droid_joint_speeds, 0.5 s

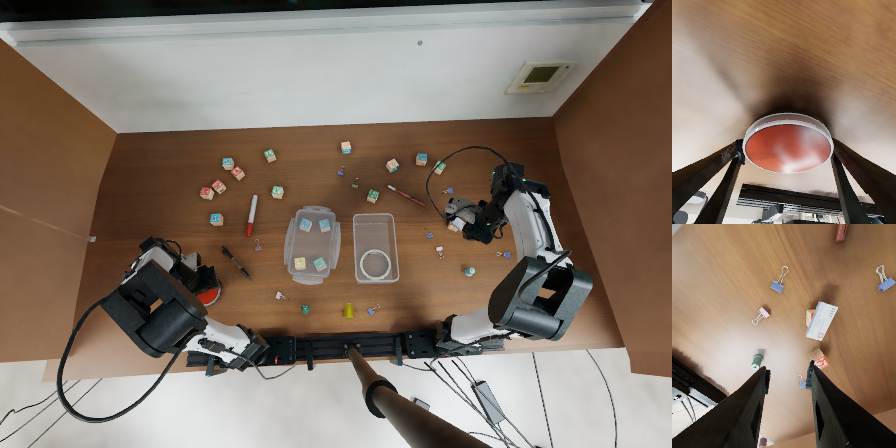R joints -20 95 72 -66 0 -75, 282 -346 127, 0 1 -100, 83 -56 0, 36. L joints 43 102 51 -48 -4 21, 171 417 16, -16 -6 -99, 37 -93 0, 81. Camera 15 41 918, 36 -2 -93, -5 -100 0

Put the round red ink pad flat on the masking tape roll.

[0.00, 0.00, 0.00, 0.00, 0.00, 0.00, 0.64, 0.00, -0.22, 0.28, -0.47, 0.00, 0.00, 0.27]
